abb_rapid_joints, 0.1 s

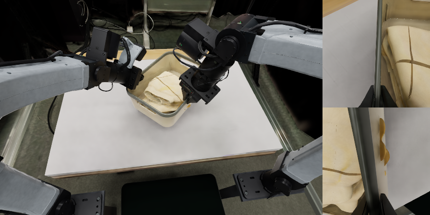R joints 43 96 83 -65 -3 93, 251 -68 146, 12 18 -98, -75 -63 -21, 12. L joints -25 95 60 -10 18 6, 376 75 122, 47 -57 -67, -67 -73 15, 7. Camera -31 75 563, 52 -11 -84, -12 -99 6
T_ROB_R: MoveAbsJ [42.7,95.8,82.6,-64.8,-2.9,92.6], vmax, fine, tool0;
T_ROB_R: g_MoveTo 11.8;
T_ROB_L: MoveAbsJ [-25.2,94.7,59.5,-10.3,18.5,6.3], vmax, fine, tool0;
T_ROB_L: g_MoveTo 6.8;

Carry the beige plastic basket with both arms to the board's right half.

T_ROB_R: MoveAbsJ [39.9,96.4,80.1,-68.1,-3.3,93.3], vmax, fine, tool0;
T_ROB_R: g_MoveTo 5.9;
T_ROB_L: MoveAbsJ [-29.3,102.0,68.7,-12.1,19.8,14.1], vmax, fine, tool0;
T_ROB_L: g_MoveTo 0.0;
